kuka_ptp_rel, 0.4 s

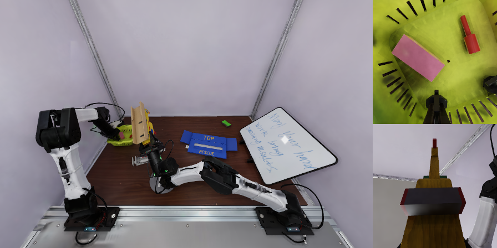R joints 74 164 124 85 37 116, 272 195 223, 73 38 57, -11 89 -45, 44. L joints 13 118 87 -48 8 33, 429 473 47, 23 -8 -97, -35 -94 0, 5. Camera -171 0 651, 78 1 -63, 0 -100 -1

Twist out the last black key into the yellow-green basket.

R: GRIP(0.0)
L: PTP_REL {A1 -0.06, A2 -0.33, A3 -0.51, A4 0.48, A5 -0.14, A6 -0.22}
L: GRIP(23.4)
